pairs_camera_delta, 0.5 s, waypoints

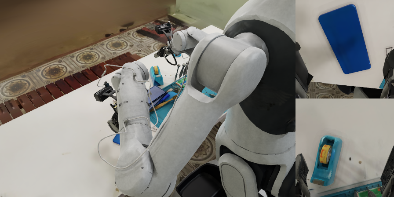R 84 -224 1212, -32 5 95, 90 -30 32, 103. L -90 90 937, -15 61 78, 65 -53 54, 98. Camera 812, 0 -72 -69

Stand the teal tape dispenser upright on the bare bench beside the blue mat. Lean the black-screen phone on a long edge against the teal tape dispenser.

R: position x=-42 y=+34 z=+2 rotation rx=-1.7 ry=+3.4 rz=+1.8 grip=-7 | L: position x=+35 y=+46 z=+16 rotation rx=-5.6 ry=-3.6 rz=-12.8 grip=-5
